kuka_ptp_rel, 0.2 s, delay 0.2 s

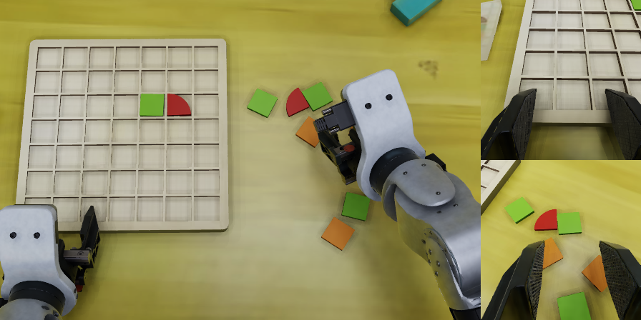R joints -28 -31 12 -9 36 54 1, 358 -117 44, 72 34 -61, 42 -91 -1, 41. L joints 5 47 -26 -29 -52 18 40, 262 164 16, 84 1 -55, 1 -100 0, 53. Camera 100 -19 705, 31 0 -95, 1 -100 0

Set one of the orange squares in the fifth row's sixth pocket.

R: PTP_REL {A1 0.74, A2 -0.74, A3 -0.27, A4 1.09, A5 -0.33, A6 -1.65, A7 1.27}
R: GRIP(41.2)
L: PTP_REL {A1 -0.03, A2 0.07, A3 -0.04, A4 0.01, A5 0.03, A6 0.00, A7 -0.19}
L: GRIP(52.4)
